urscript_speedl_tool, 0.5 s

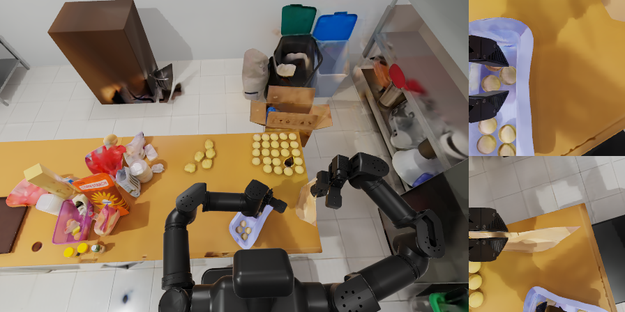R 353 989 353, 0 100 0, -97 0 24, 9. L 106 1178 327, -1 100 -1, -53 -2 -85, 40. Camera 1228, -1 87 49, 100 2 0

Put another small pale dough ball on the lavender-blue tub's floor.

speedl(in_tool([0.000, 0.000, 0.000, 0.00, 0.00, 0.00]), a=5) # right
rq_move(255) # right
speedl(in_tool([-0.217, 0.086, -0.088, 0.01, 0.00, -0.01]), a=5) # left
rq_move(129) # left
